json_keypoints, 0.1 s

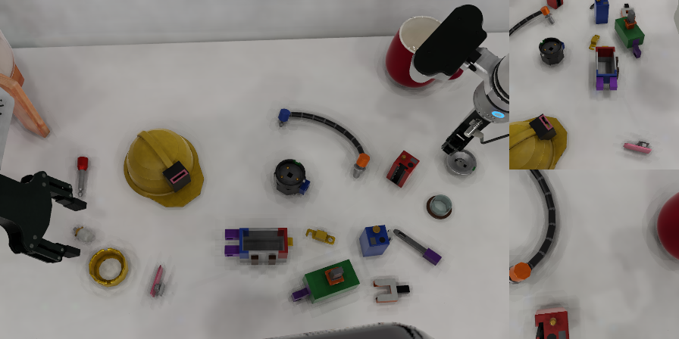R 448 -321 79, 22 -10 -97, 62 -76 22, 46. L 340 207 162, -6 -49 -87, -99 12 0, 51. Camera 98 21 775, 43 -5 -90, -12 -99 0
{"right": {"points": [421.4, -309.1, 195.3, 427.5, -295.7, 71.7, 468.1, -345.7, 85.9]}, "left": {"points": [347.6, 266.0, 266.4, 305.0, 211.5, 162.0, 375.9, 202.8, 162.0]}}

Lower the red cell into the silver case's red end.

{"right": {"points": [413.5, -289.0, 203.8, 409.2, -271.4, 80.7, 451.6, -320.4, 89.7]}, "left": {"points": [347.8, 266.0, 266.4, 304.8, 211.6, 162.1, 376.4, 202.9, 162.1]}}
